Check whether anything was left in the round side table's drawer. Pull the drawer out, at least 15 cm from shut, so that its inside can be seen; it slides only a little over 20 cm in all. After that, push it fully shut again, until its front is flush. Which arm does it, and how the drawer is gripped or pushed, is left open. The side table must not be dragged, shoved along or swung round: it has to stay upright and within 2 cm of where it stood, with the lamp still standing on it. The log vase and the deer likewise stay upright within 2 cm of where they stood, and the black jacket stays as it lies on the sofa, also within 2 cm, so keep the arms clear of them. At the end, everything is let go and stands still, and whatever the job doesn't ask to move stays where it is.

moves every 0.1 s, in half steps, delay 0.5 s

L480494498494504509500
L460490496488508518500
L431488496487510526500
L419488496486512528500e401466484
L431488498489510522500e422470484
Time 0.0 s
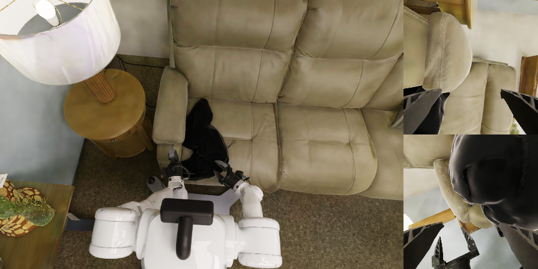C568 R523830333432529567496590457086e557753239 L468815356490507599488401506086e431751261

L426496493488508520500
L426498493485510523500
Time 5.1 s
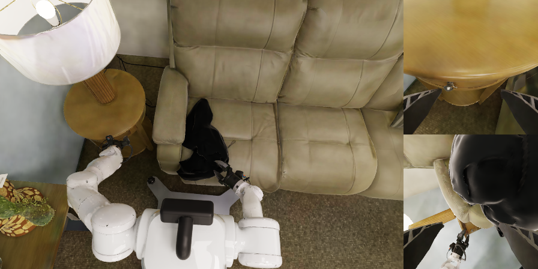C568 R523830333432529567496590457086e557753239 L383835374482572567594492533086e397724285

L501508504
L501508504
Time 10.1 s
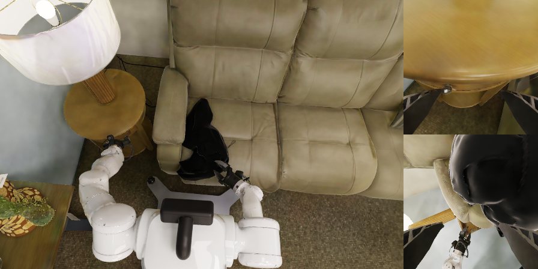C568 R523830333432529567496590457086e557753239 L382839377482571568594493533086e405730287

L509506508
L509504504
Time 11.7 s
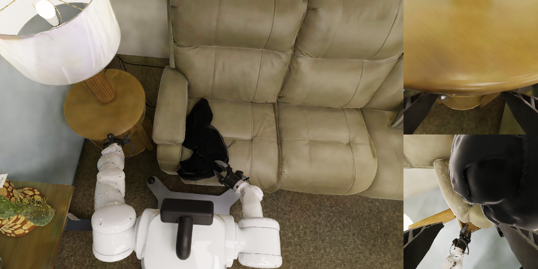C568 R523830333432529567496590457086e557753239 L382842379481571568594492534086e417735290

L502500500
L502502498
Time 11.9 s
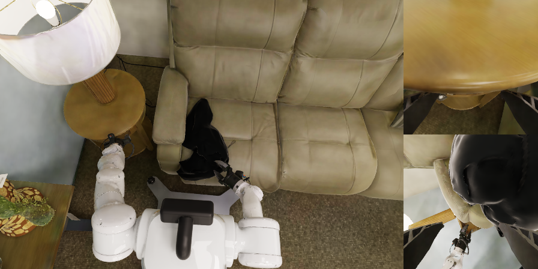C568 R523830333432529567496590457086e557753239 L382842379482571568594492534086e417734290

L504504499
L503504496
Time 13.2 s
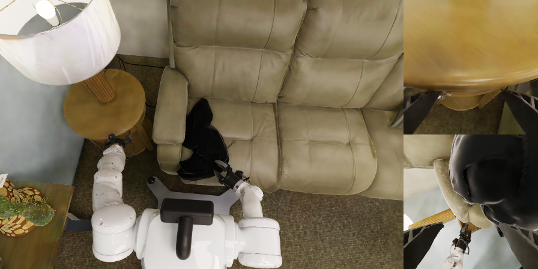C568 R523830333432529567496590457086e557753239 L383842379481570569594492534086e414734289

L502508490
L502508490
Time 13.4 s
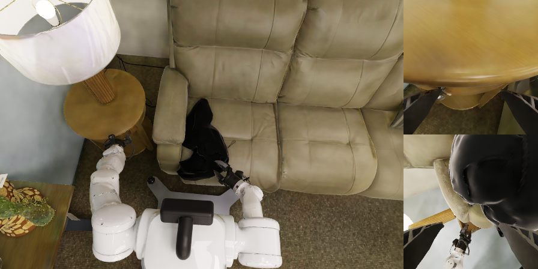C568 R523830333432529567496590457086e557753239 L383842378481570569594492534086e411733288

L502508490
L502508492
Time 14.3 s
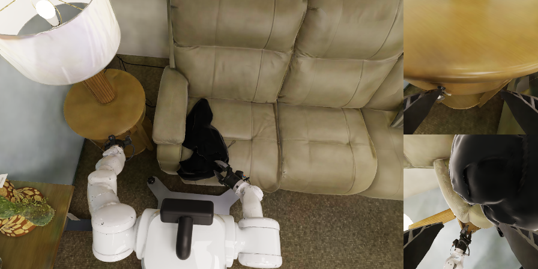C568 R523830333432529567496590457086e557753239 L383842378482570569594492534086e411733288

L502508492
L502508492
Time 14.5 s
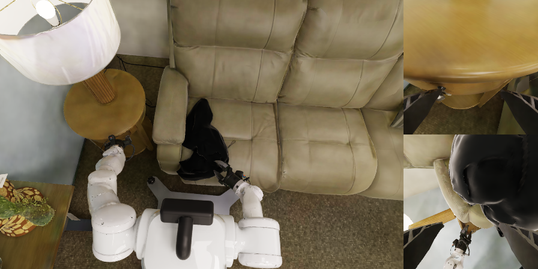C568 R523830333432529567496590457086e557753239 L383842378481570569594492534086e411732288

L502508492
L502508490
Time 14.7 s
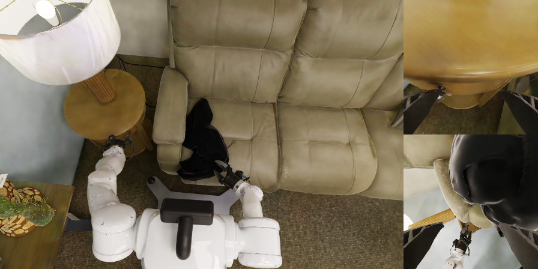C568 R523830333432529567496590457086e557753239 L383842378482570569594492534086e411733288

L502508490
L502508490
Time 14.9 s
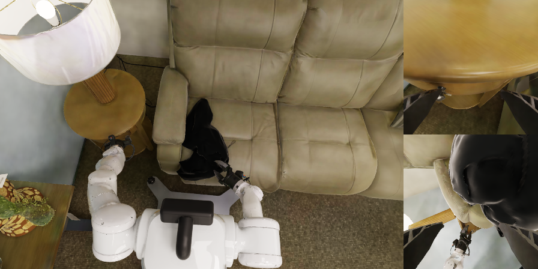C568 R523830333432529567496590457086e557753239 L383842378482570569594492534086e411733288

L502508492
L502508492
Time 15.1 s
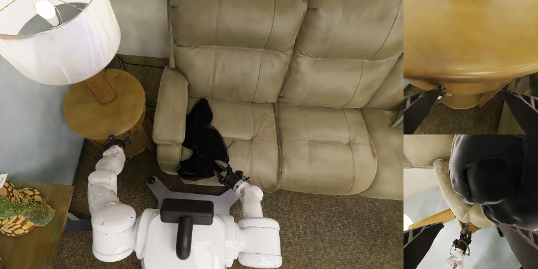C568 R523830333432529567496590457086e557753239 L383842378481570569594492534086e411733288

L502508492
L504508493
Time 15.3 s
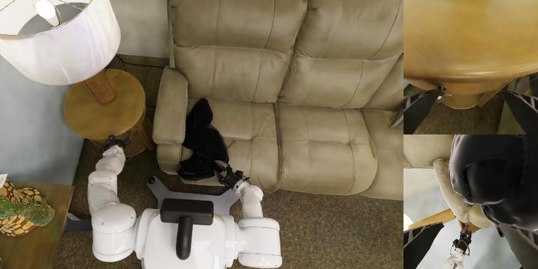C568 R523830333432529567496590457086e557753239 L383842378481570569594492534086e411733288

L504508493
L504508489
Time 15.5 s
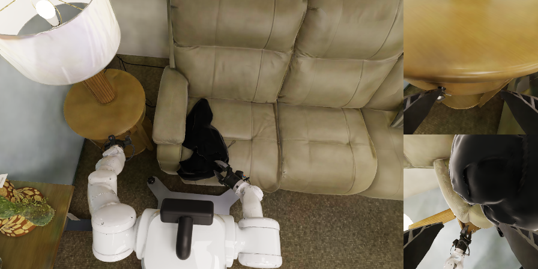C568 R523830333432529567496590457086e557753239 L383842378481570569594492534086e411733288

L506508483
L508508479
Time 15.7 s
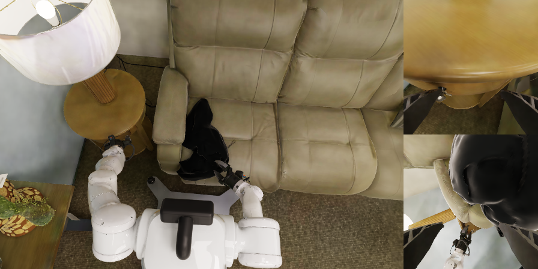C568 R523830333432529567496590457086e557753239 L383842378481570569594492534086e411733288

L507508475
L510508473
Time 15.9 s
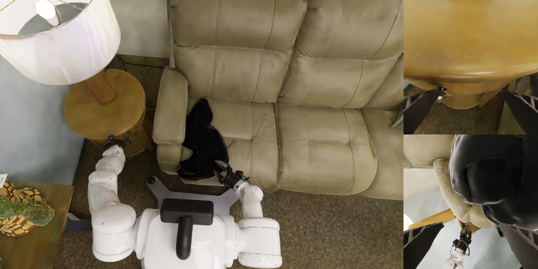C568 R523830333432529567496590457086e557753239 L383842377481570569594492534086e411733288

L508508473
L506508479
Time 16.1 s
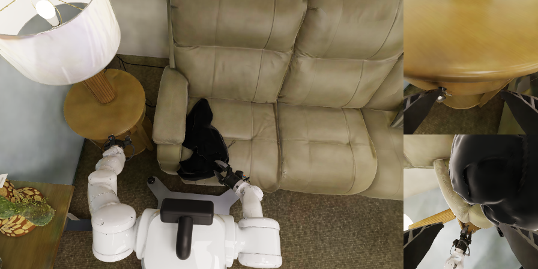C568 R523830333432529567496590457086e557753239 L383842377481570569594492534086e410732288

L506508481
L506508479
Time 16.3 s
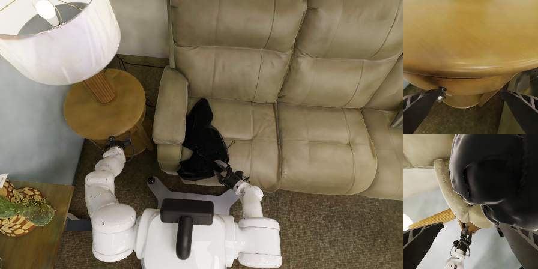C568 R523830333432529567496590457086e557753239 L383842375481570569594492534086e407731286

L507508477
L506508479
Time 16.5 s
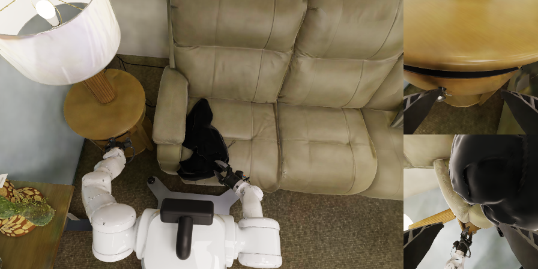C568 R523830333432529567496590457086e557753239 L384842374481570569594492534086e405731286

L506508479
L506508481
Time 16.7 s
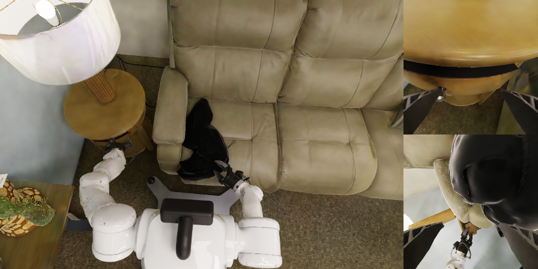C568 R523830333432529567496590457086e557753239 L384842373481570569594492534086e404730285

L505508485
L504508489
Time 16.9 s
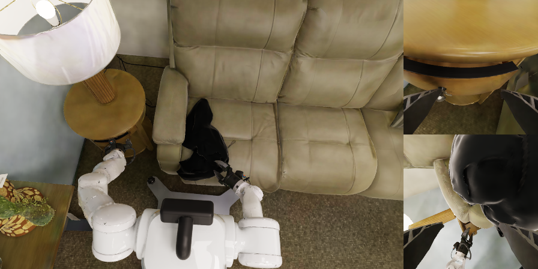C568 R523830333432529567496590457086e557753239 L384842371481570569594492534086e403730284

L504508489
L504508491
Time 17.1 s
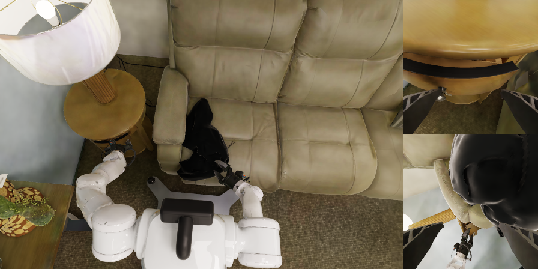C568 R523830333432529567496590457086e557753239 L385842370481570569594492534086e402729284

L504508491
L504508491
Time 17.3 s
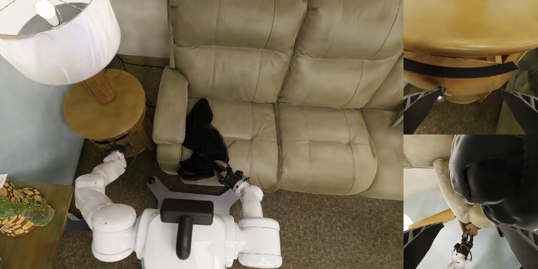C568 R523830333432529567496590457086e557753239 L385842370481570569594492534086e401729283

L504508491
L504508491
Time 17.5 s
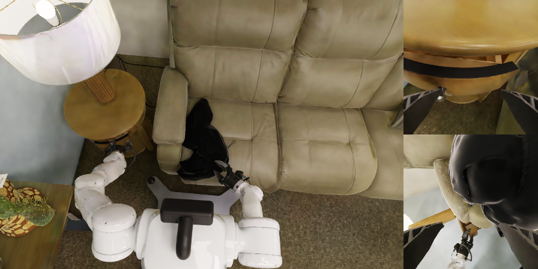C568 R523830333432529567496590457086e557753239 L385842369481570569594492534086e401729283

L504508491
L504508491
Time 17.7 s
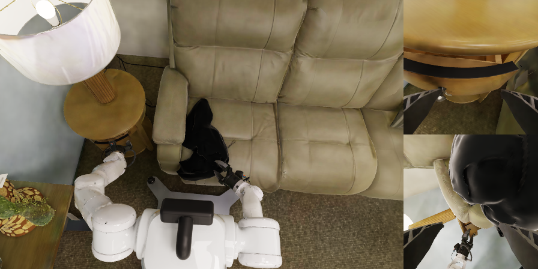C568 R523830333432529567496590457086e557753239 L385842369481570569594492534086e401729283

L504506493
L503506495
L503504496
L502502498
L502502498
L502502498
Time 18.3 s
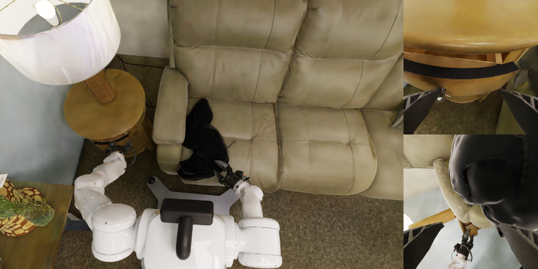C568 R523830333432529567496590457086e557753239 L385842369481570568594492534086e401729283

L502502498
L502502498
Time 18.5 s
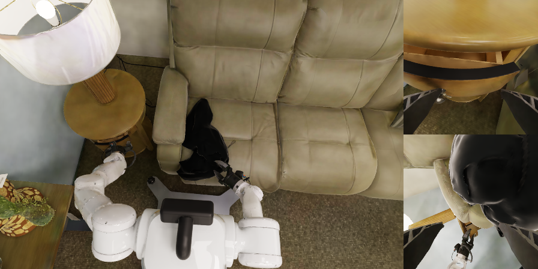C568 R523830333432529567496590457086e557753239 L385842369481571568594492534086e401729283

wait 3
L504502491
L506504483
L510504473
L511502466
L514502454
L515502448
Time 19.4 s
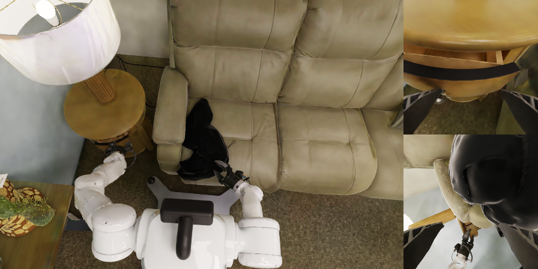C568 R523830333432529567496590457086e557753239 L385842368481571568594492534086e400729282

L516502444
L516502442
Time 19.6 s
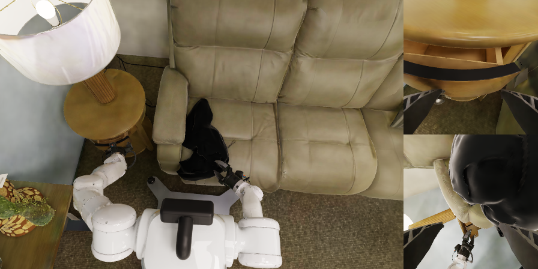C568 R523830333432529567496590457086e557753239 L386842365481571568594492534086e398728281

L516502442
L515502446
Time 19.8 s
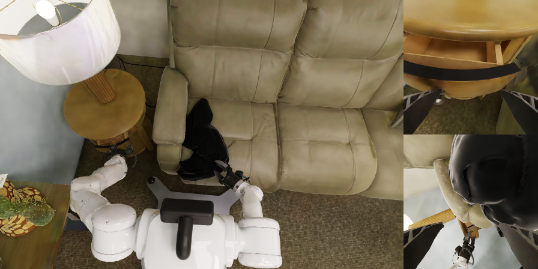C568 R523830333432529567496590457086e557753239 L387842362481571568594492534086e397727280

L510502463
L508502469
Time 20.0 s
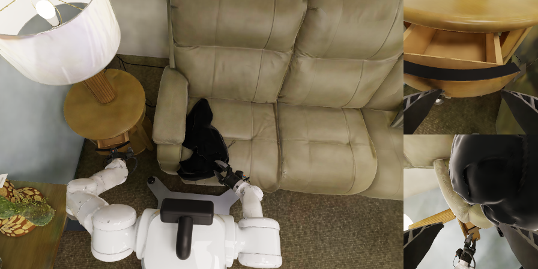C568 R523830333432529567496590457086e557753239 L389842357481570568594492534086e394726277

L508502471
L508502471
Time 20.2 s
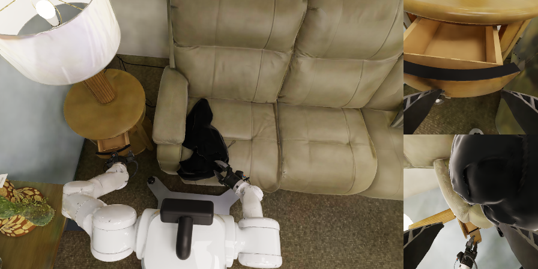C568 R523830333432529567496590457086e557753239 L390842350481571568594492534086e392724275

L506502481
L505502485
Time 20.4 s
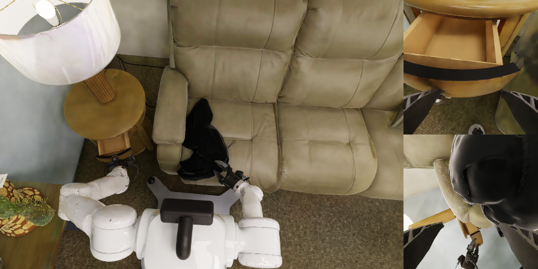C568 R523830333432529567496590457086e557753239 L391842347481571568594492534086e390724274

L505502485
L506502483
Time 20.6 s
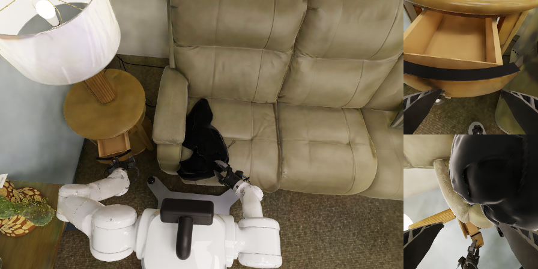C568 R523830333432529567496590457086e557753239 L392842345481571568594492534086e390724273

L505502485
L505502485
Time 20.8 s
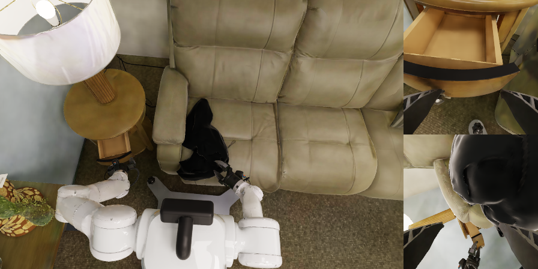C568 R523830333432529567496590457086e557753239 L393842343481571568594492534086e389723272

L505502485
L504502489
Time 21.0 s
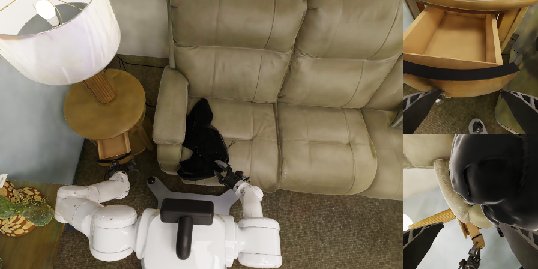C568 R523830333432529567496590457086e557753239 L393842342481571568594492534086e389723272

L504502493
L501502494
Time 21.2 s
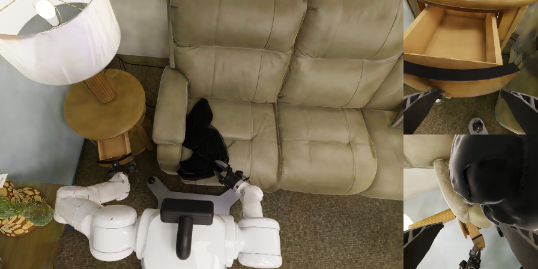C568 R523830333432529567496590457086e557753239 L393842341481571568594492534086e389723272

L501502496
L501502496
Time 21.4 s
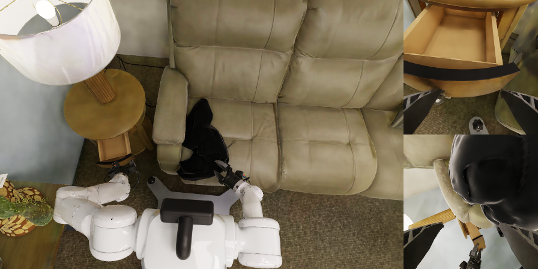C568 R523830333432529567496590457086e557753239 L393842340481571568594492534086e389723271

L501502496
L500502498
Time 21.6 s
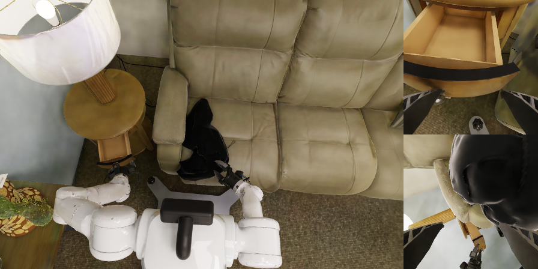C568 R523830333432529567496590457086e557753239 L394842339481571568594492534086e388723271

L500502498
L500502498
hold
L500502498
L500502498
hold
L500502498
L500502498
L503494496502500498500
L507484495
L520478504509498496500
L525476519516494493500
L526482532518494491500
L527486538518496490500
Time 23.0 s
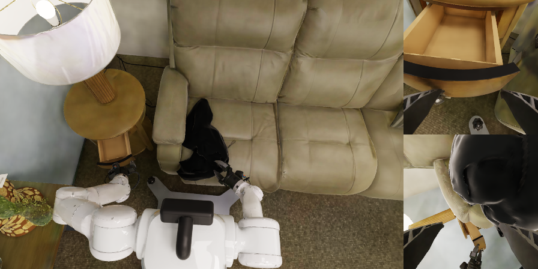C568 R523830333432529567496590457086e557753239 L395842338482571568594491534086e388722271

L510490551516496493500
L494492558509496498500
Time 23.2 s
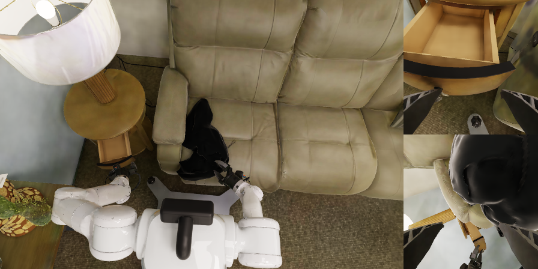C568 R523830333432529567496590457086e557753239 L396841337483570569593490534086e388722270

L482490576506498499500
L477484591506498501500
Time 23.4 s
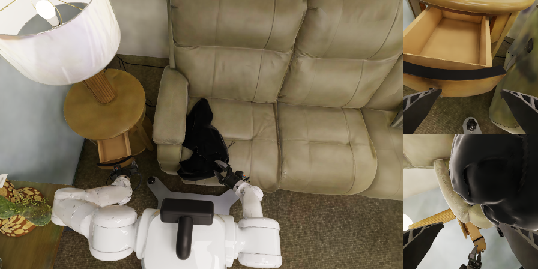C568 R523830333432529567496590457086e557753239 L399840339483567573592485535086e388723270

L478482577508498502500
L480482578508498502500
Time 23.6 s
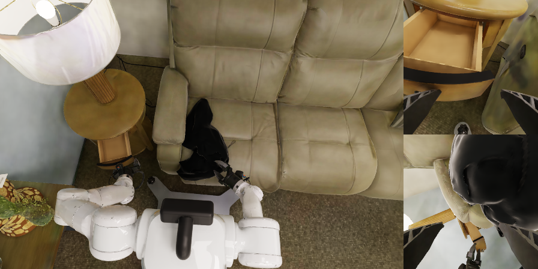C568 R523830333432529567496590457086e557753239 L401840342485564575591480535086e390725270

L477486581
L480482580506498501500
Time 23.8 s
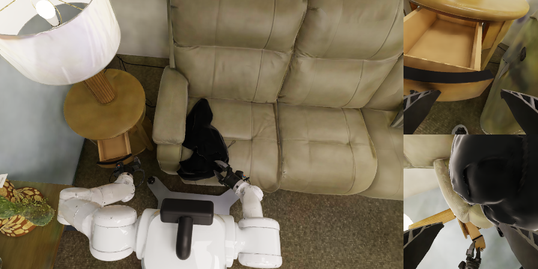C568 R523830333432529567496590457086e557753239 L400840349485565575591480535086e392726272

L480482580508498502500
L480484578506498501500
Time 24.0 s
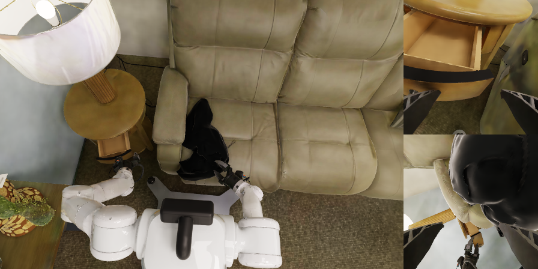C568 R523830333432529567496590457086e557753239 L398840355485564575591480535086e394727274

L481482572506498501500
L485482562506498501500
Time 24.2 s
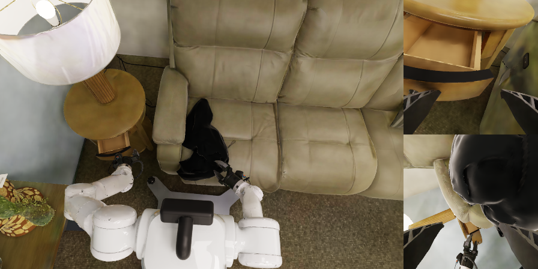C568 R523830333432529567496590457086e557753239 L397840361485564575591480536086e396728277

L487484552
L488484547
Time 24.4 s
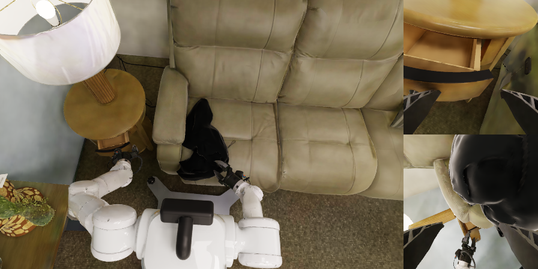C568 R523830333432529567496590457086e557753239 L395840366485564575591480535086e399730279

L490484541
L492484531
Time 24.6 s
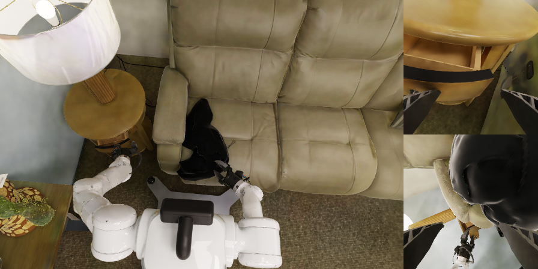C568 R523830333432529567496590457086e557753239 L394840371485564576591480535086e402731281

L492484529
L492486529
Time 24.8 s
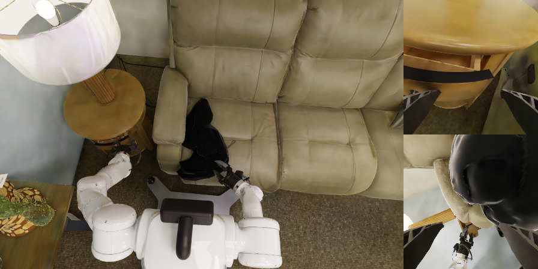C568 R523830333432529567496590457086e557753239 L393840374484564576591480536086e404731283

L492484529
L492484529
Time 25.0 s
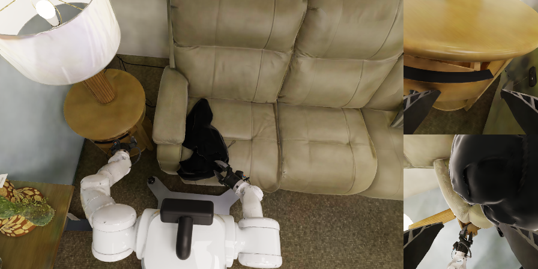C568 R523830333432529567496590457086e557753239 L392840376484564576591480536086e406732284

L493484525
L493484525
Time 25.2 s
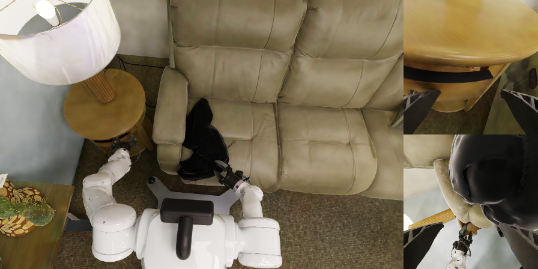C568 R523830333432529567496590457086e557753239 L392840377485563576591480536086e407733285

L493486523
L494486521
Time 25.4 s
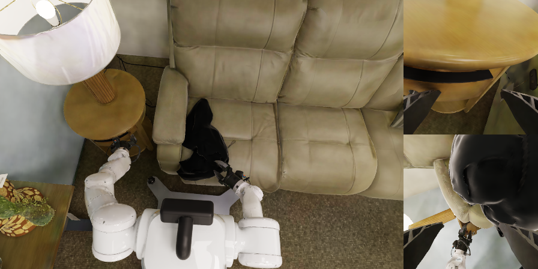C568 R523830333432529567496590457086e557753239 L392840379484563576591480536086e409733286

L494486517
L495486515
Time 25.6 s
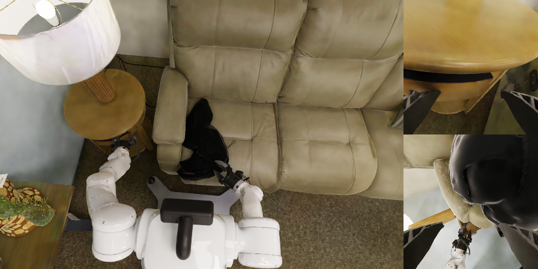C568 R523830333432529567496590457086e557753239 L391840380484563576591480536086e410734286

L493486515
L493486515
